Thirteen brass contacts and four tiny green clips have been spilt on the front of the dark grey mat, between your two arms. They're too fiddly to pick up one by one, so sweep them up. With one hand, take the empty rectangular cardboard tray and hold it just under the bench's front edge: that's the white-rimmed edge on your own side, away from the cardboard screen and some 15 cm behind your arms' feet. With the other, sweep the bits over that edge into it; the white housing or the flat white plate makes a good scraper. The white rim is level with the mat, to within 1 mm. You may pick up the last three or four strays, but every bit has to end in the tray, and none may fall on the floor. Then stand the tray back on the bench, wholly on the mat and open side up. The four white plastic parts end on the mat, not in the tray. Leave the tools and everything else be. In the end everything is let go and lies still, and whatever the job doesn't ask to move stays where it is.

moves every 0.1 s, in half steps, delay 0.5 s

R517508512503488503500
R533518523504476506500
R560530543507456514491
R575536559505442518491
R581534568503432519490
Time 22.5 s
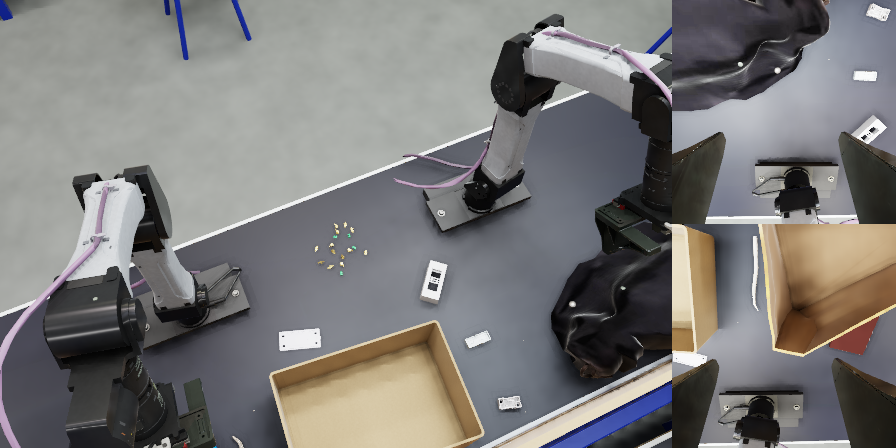C563 R448704276517588456408499461087 L611705346517589457409498459087

R581532570502430520494
R580532566500430520491
R581536564502430520494
R582540562502430520491
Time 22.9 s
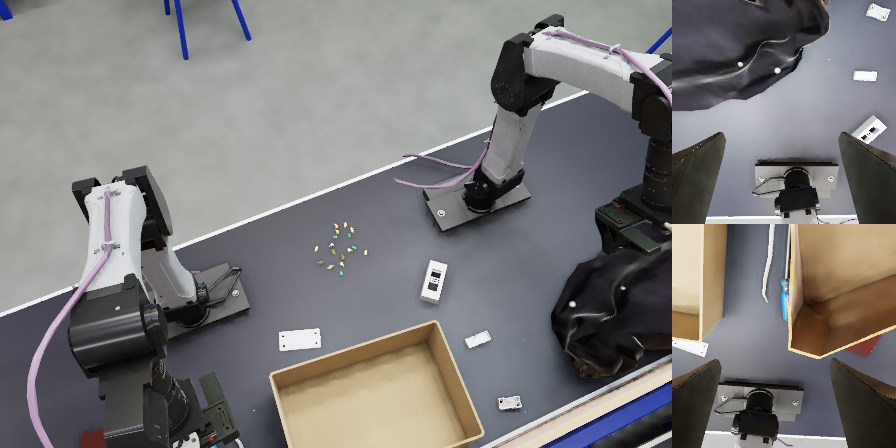C563 R456709281520592465414499448081 L611705346517589457409498459087

R584544558505430519494
R586550557506430522491
R589550556506430520494
R591552557506428520492
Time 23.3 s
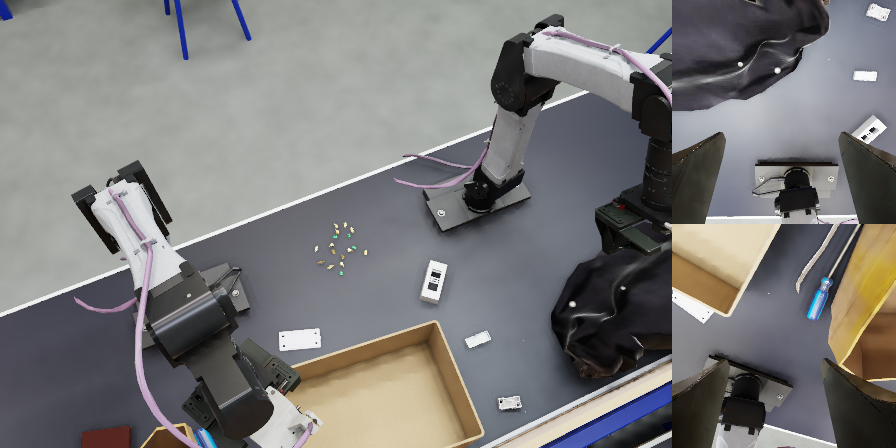C563 R471716293522595479441496419070 L611705346517589457409498459087

R593552558506428520495
R596554555504432517495
R597554553498438514500
R577542538496452509500
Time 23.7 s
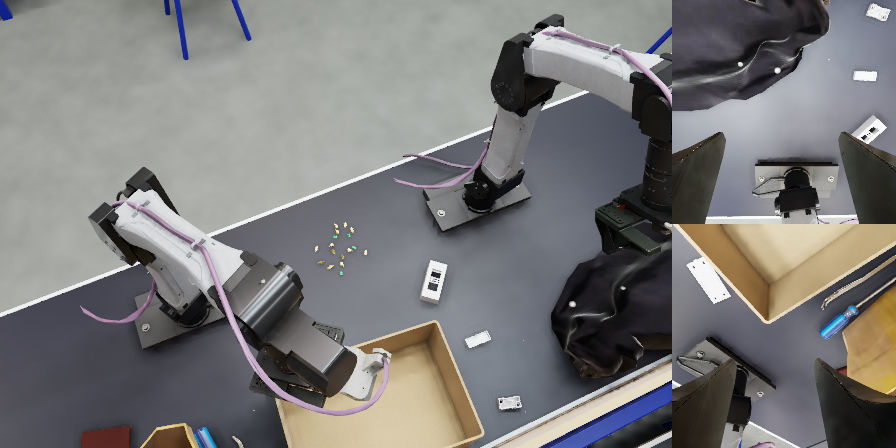C563 R487725306515599494481497402057 L611705346517589457409498459087

R561530525493466506500
R539508506494480499500
R528496497493488495500
R520488494495492491500
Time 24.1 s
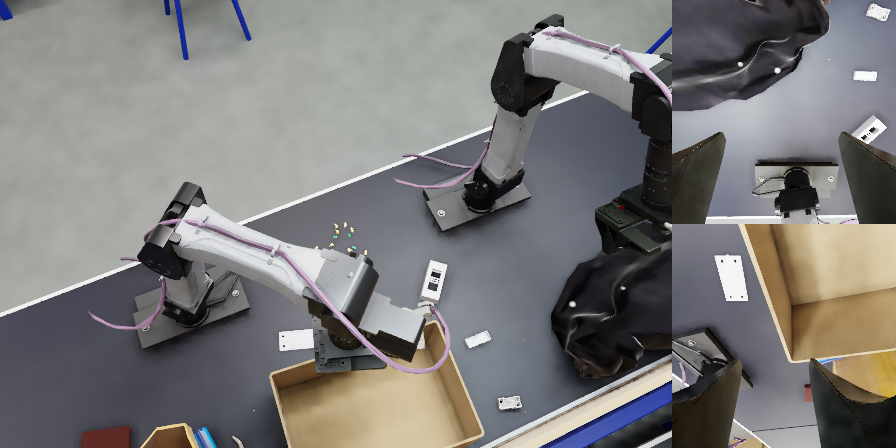C563 R501737318501600503517503401051 L611705346517589457409498459087

R520488494495492491500
R519488495495494491500
R518488495495494491500
R518488495497494492500
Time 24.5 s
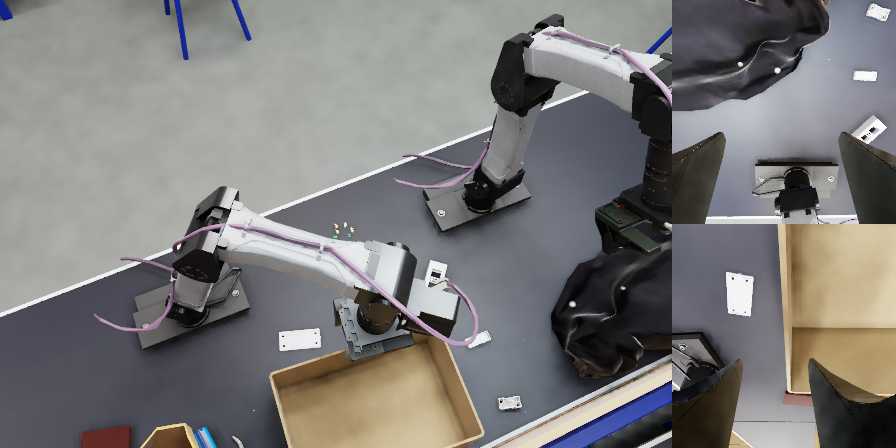C563 R506742321494600503528504404051 L611705346517589457409498459087

R517488496496494494500
R517488496496494494500
R517488496496494494500
R517490496496494494500
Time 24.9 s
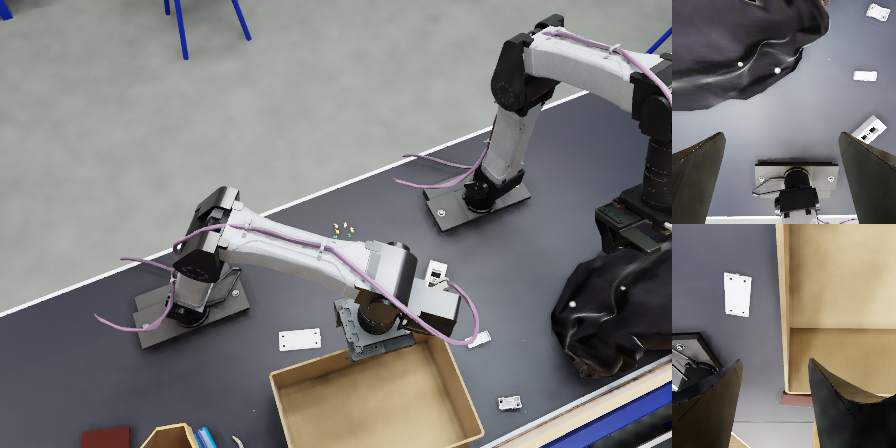C563 R506742321495600502529504404051 L611705346517589457409498459087

R517490496496494494500
R512492499498494495500
R510494498498496495500
R512494499498496495500
R510494498497496497500
R510494498
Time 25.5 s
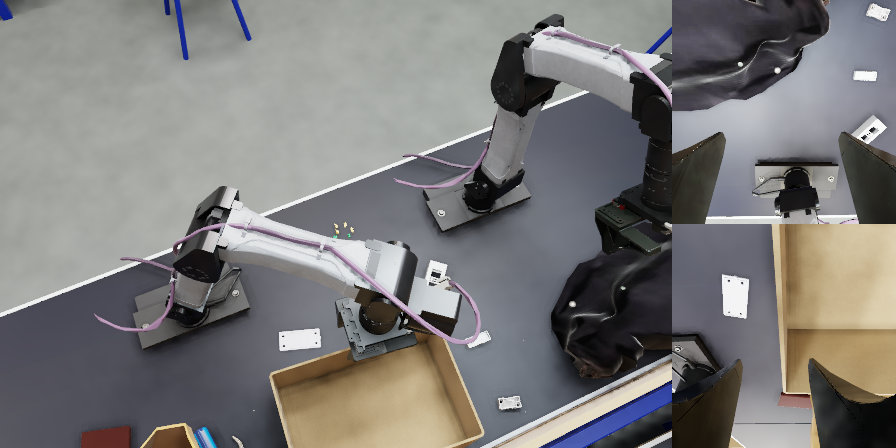C563 R507742321496600502529503404051 L611705346517589457409498459087

R510494498498496495500
R511494500498496495500
R511494500
R509494500
R509494500
R509494500
R509516500
R508538501
R493570506499496502491
R483586508500498504491
R483576508500498504493
R484560506
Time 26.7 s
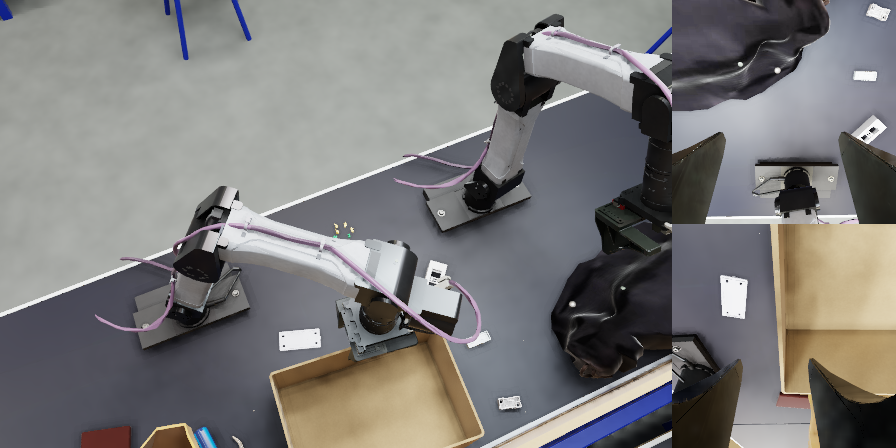C563 R508742320498600501530502405051 L611705346517589457409498459087

R489546504
R489540504
R489526504501498503460
R489516504501498503460
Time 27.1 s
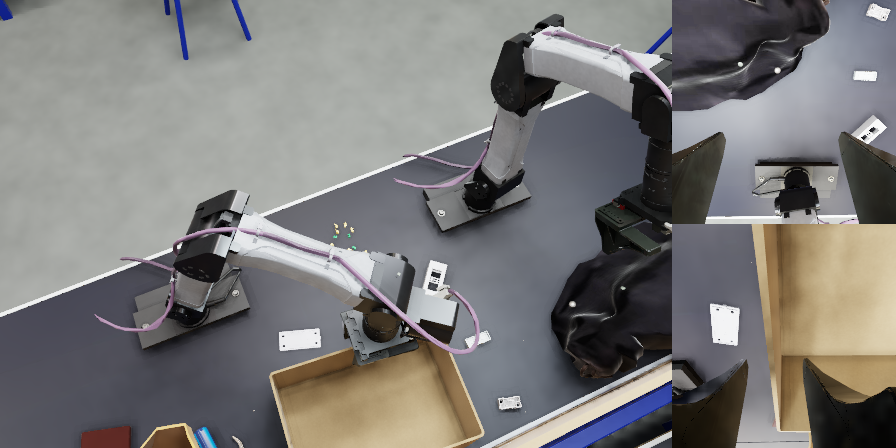C563 R509754321499600500531501405042 L611705346517589457409498459087

R492508503501498503482
R491508505
R491508505
R491508505
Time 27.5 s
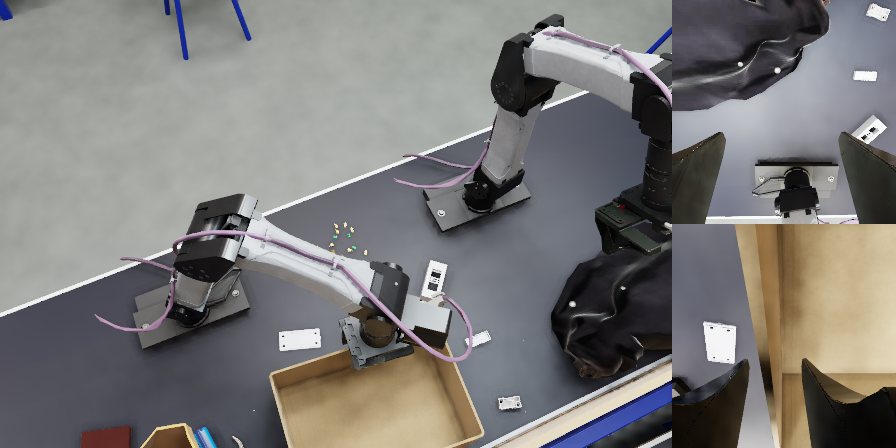C563 R508762321499600500531501405018 L611705346517589457409498459087

R490486509
R489466510
R483430530500492500496
R476396551501486498496
R466406588500466491496
R465424611497452481496
R450448624495442481496
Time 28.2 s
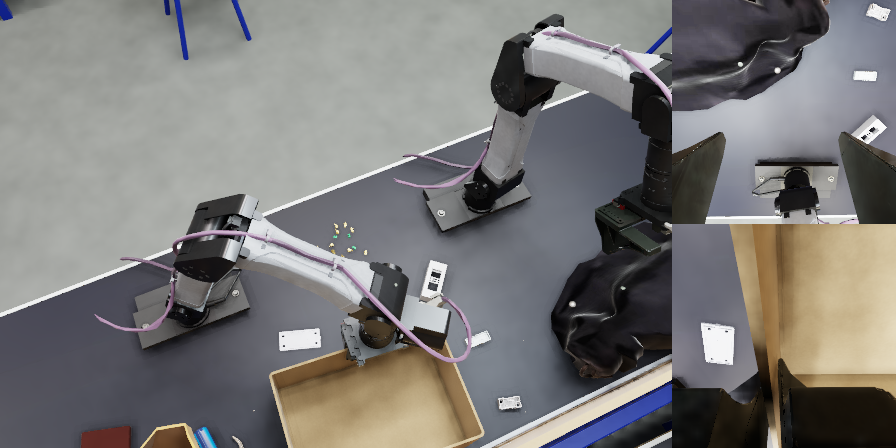C563 R508762321499600500531500405004 L611705346517589457409498459087

R434468626497440488496
R431478623498440490496
R435480620498442490496
R435480620499442488496
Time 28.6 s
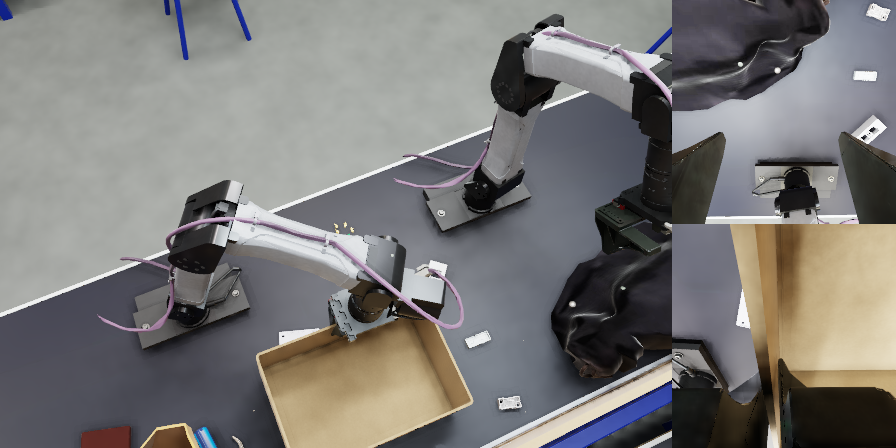C563 R501753332491600503542506409004 L611705346517589457409498459087

R433482619498446490496
R433486619500448491496
R434488617500450491496
R435490618500452489496
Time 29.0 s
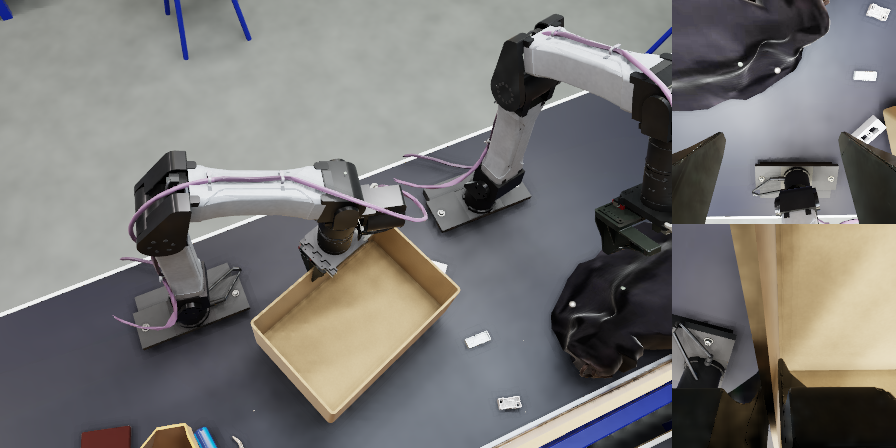C563 R491749355494600501573505432004 L611705346517589457409498459087

R441494625502452490496
R449494633504452491496
R453490639507450490496
R450490640507450490496 L483514504502506501500
